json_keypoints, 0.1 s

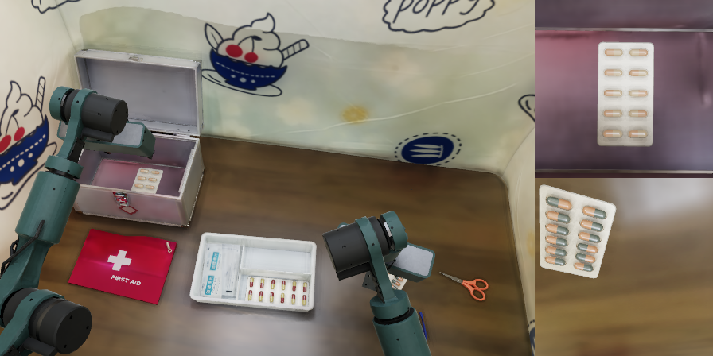R 458 -230 103, 29 -12 -95, 32 95 -2, 73. L 671 261 148, 41 -4 -91, -11 -99 0, 78. Camera 63 -44 924, 58 2 -82, 4 -100 0
{"right": {"points": [423.8, -216.0, 217.5, 443.1, -274.1, 104.2, 473.3, -185.8, 102.5]}, "left": {"points": [621.6, 266.8, 257.9, 665.3, 212.5, 148.5, 676.0, 310.4, 148.5]}}

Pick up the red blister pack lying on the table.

{"right": {"points": [411.9, -229.2, 207.6, 423.7, -290.2, 94.8, 468.9, -208.1, 94.0]}, "left": {"points": [621.1, 267.5, 255.1, 663.6, 212.8, 145.4, 675.1, 310.7, 145.3]}}
